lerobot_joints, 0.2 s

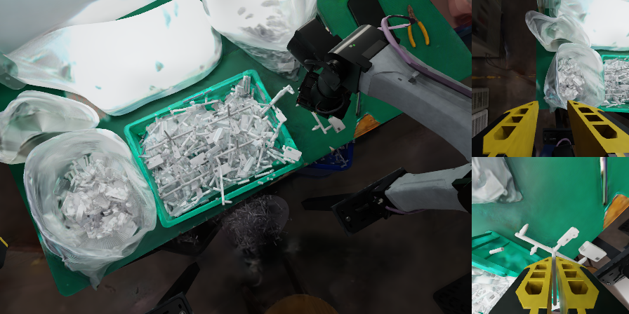R joints 12 89 67 -68 2 66, 261 -261 101, 1 -3 -100, -81 -58 1, 4. L joints 13 79 98 -83 5 11, 281 359 299, 46 1 -89, 2 -100 0, 41. Camera 152 0 749, 15 -8 -99, -48 -88 0
{"right_j1.pos": 11.8, "right_j2.pos": 89.3, "right_j3.pos": 66.8, "right_j4.pos": -67.6, "right_j5.pos": 2.0, "right_j6.pos": 66.3, "right_grip.pos": 5, "left_j1.pos": 13.0, "left_j2.pos": 78.5, "left_j3.pos": 98.4, "left_j4.pos": -83.0, "left_j5.pos": 5.3, "left_j6.pos": 10.8, "left_grip.pos": 43}

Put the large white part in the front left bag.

{"right_j1.pos": 12.6, "right_j2.pos": 86.7, "right_j3.pos": 74.3, "right_j4.pos": -78.0, "right_j5.pos": 3.3, "right_j6.pos": 53.6, "right_grip.pos": 0, "left_j1.pos": 13.0, "left_j2.pos": 78.5, "left_j3.pos": 98.4, "left_j4.pos": -83.0, "left_j5.pos": 5.3, "left_j6.pos": 10.8, "left_grip.pos": 42}
